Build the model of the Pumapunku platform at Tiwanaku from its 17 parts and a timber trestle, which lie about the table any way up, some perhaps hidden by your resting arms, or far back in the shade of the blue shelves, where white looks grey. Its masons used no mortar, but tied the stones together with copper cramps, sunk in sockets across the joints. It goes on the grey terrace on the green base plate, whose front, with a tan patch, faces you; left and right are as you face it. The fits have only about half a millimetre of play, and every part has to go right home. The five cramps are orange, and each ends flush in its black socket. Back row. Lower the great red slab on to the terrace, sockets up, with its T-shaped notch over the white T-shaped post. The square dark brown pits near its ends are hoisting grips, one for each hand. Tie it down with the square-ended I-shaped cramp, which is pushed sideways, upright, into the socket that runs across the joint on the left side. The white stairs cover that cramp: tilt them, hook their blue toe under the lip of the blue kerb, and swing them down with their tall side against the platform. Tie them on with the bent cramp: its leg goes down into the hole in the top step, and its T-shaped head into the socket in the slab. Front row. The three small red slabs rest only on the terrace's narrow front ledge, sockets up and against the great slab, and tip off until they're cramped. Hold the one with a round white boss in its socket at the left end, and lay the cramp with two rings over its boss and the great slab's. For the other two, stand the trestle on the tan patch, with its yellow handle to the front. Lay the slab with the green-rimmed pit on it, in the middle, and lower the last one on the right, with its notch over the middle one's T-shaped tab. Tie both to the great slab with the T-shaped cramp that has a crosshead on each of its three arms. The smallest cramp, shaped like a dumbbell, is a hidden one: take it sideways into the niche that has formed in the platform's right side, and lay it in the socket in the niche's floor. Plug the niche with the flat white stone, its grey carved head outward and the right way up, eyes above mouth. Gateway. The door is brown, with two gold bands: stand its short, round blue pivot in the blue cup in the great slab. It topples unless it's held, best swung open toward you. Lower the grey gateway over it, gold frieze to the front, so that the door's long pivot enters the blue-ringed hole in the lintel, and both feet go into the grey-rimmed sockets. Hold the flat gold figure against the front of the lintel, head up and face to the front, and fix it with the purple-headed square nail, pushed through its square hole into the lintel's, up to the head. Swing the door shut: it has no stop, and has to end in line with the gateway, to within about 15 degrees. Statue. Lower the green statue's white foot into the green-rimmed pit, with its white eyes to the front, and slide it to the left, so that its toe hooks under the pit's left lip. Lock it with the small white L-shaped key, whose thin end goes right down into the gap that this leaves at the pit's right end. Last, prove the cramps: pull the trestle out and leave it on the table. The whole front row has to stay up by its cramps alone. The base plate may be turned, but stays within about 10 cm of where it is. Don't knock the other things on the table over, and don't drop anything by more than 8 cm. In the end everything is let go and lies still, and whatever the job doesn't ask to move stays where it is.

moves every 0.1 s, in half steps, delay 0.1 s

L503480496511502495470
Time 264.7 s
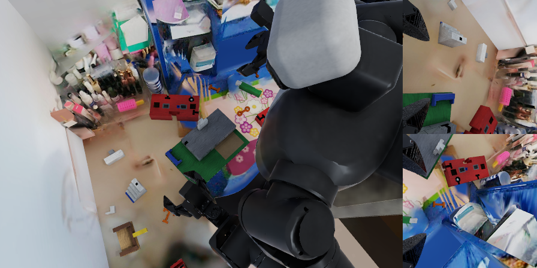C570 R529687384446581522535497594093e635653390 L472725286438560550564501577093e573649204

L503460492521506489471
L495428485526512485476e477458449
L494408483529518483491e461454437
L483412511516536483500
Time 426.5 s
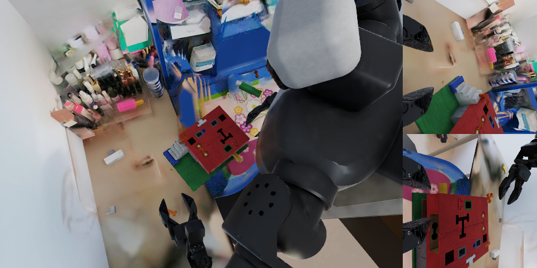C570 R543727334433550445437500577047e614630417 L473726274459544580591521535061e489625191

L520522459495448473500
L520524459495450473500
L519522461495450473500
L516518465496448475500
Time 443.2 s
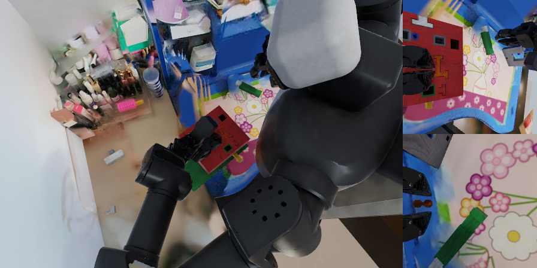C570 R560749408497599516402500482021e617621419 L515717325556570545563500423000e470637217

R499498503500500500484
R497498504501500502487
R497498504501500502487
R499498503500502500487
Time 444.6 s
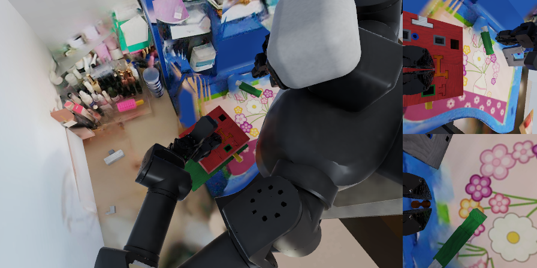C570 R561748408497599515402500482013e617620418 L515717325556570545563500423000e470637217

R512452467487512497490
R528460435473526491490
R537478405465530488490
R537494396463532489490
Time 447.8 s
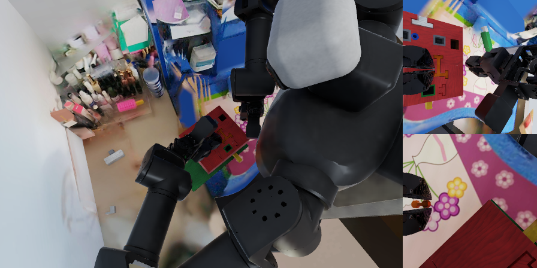C570 R545746355505599511400504507013e548637406 L515717325556570545563500423000e470637217

R486504521506494508490
R496502506
hold
hold
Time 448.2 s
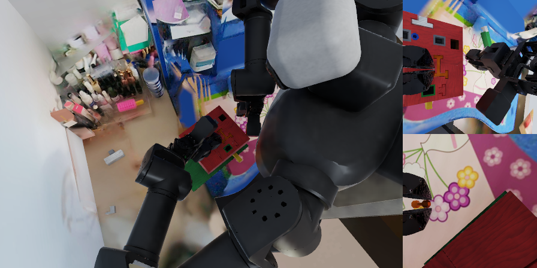C570 R542746359499599515400499504013e546635405 L515717325556570545563500423000e470637217

R504500498
R504500498
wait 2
R501510497
R501516497
R500516500e478492487
R500512500e473486487
R491504509503498501514
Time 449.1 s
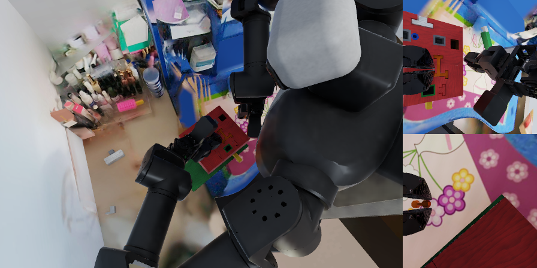C570 R543749358500599514400500504013e545635404 L515717325556570545563500423000e470637217

R492502506503498501510
R494500505503500501508
hold
hold
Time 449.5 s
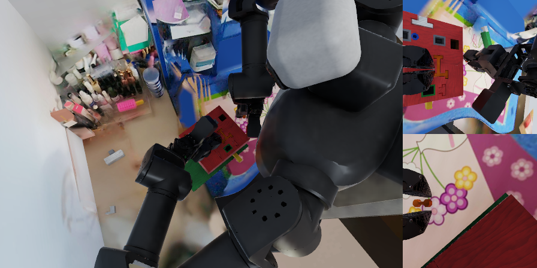C570 R542749359500599515400499503022e543633403 L515717325556570545563500423000e470637217

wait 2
R498488496
R500476496
R499460489
R498448492e483462502
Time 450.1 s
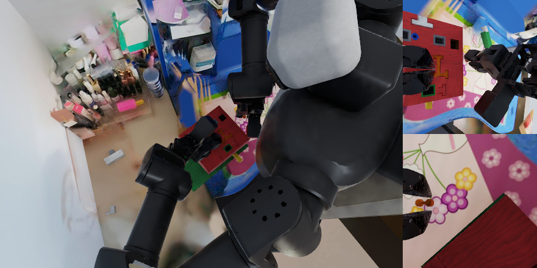C570 R543746358500599516400500503022e542633403 L515717325556570545563500423000e470637217

R494454492e474454497
R488464499
R496482500
R496492497e495488498
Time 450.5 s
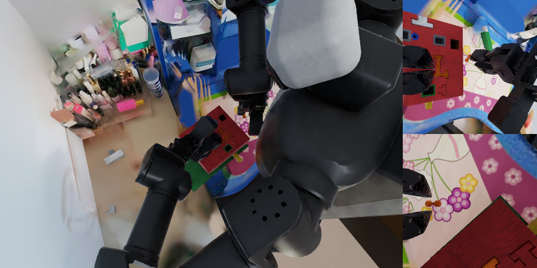C570 R542738357500599516400500504022e540627403 L515717325556570545563500423000e470637217

Re495490498
hold
hold
hold
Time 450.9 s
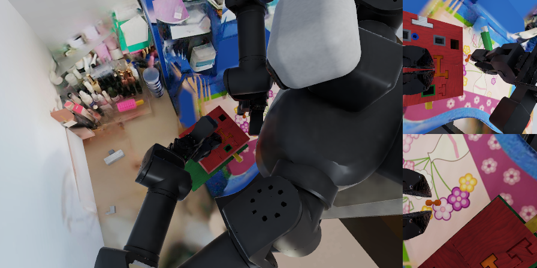C570 R542737357500599515400499504022e539626403 L515717325556570545563500423000e470637217

R504506503503510496525
R509512504503522492525
R495528494499530507518e507518501
R479538490496534524506e519526506
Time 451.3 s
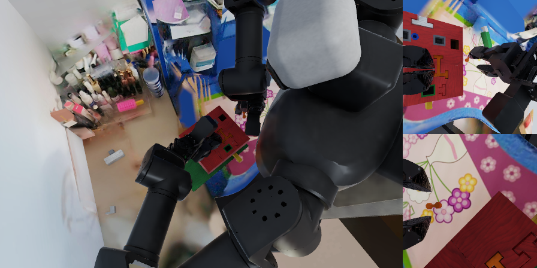C570 R542739357502599516401500514043e541629403 L515717325556570545563500423000e470637217

R477532498497524538500
R473524500494516550500
R487506497491514554500
R496492500491516554500
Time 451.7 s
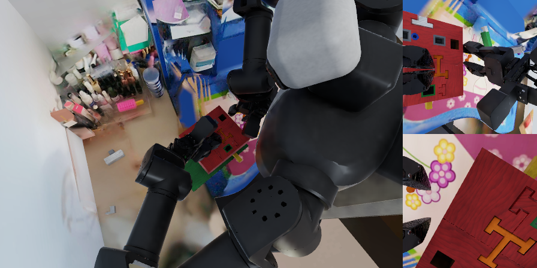C570 R533744356470594514410467530046e550635407 L515717325556570545563500423000e470637217

R508482494487518549500
R517478489485520546500
R534482478475524539500
R546490468466526535500e621530513
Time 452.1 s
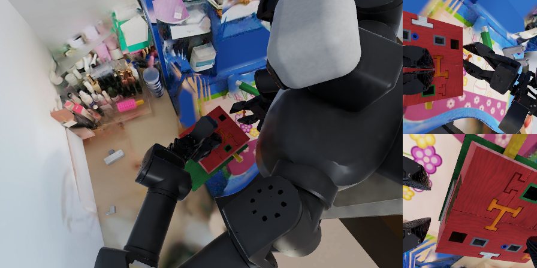C570 R530739354437577511435440546046e569642413 L515717325556570545563500423000e470637217

R558506469459524525500e619518510
R564520468453522517500
R559518493454522516500
R558516509456524515500
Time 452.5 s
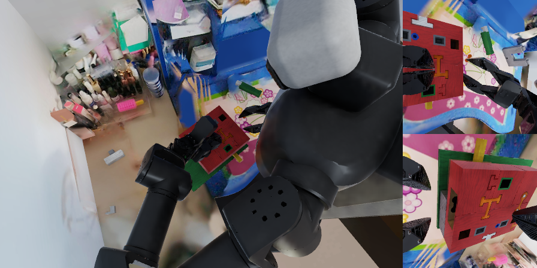C570 R538737347422563501459449575046e589644415 L515717325556570545563500423000e470637217

R556508537461528515500
R556502550464532514500e573496490
R562508556464534509500e564502486
R563512553461534506500
